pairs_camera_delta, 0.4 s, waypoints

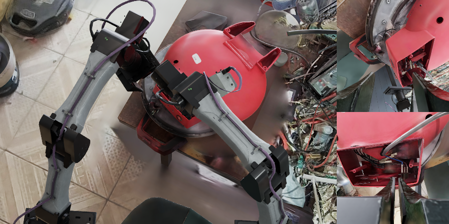R 59 -27 1189, 26 -9 96, 50 86 -6, 6. L -57 -89 1211, 24 17 96, 81 -58 -10, 61. Camera 1306, 0 -35 -94

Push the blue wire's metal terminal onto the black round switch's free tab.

done
